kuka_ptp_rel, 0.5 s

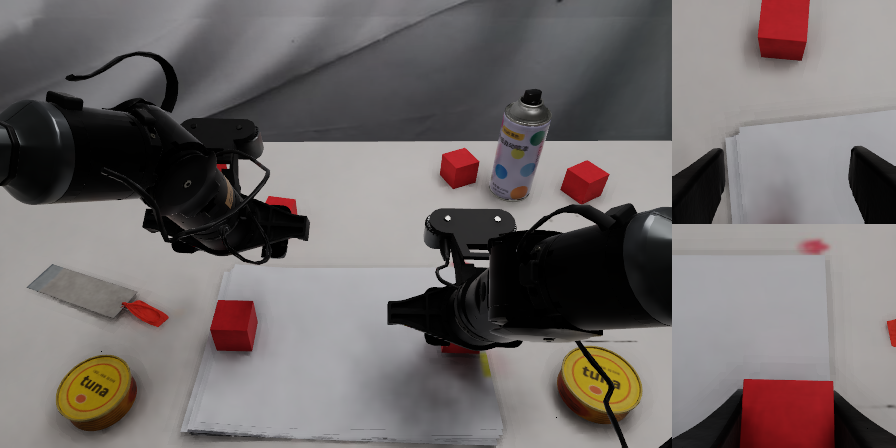R joints 39 102 -48 -51 26 86, 328 -125 38, 48 0 -88, -4 -100 -2, 39. L joints -31 110 -70 18 30 -37, 404 109 93, 48 -7 -87, -12 -99 1, 69. Camera 10 -13 488, 73 4 -69, 1 -100 -4

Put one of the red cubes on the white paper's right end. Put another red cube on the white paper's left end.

R: PTP_REL {A1 0.04, A2 -0.07, A3 -0.02, A4 0.19, A5 0.10, A6 -0.18}
R: GRIP(0.0)
L: PTP_REL {A1 4.76, A2 13.65, A3 -23.74, A4 -9.53, A5 8.64, A6 17.71}
L: GRIP(70.2)
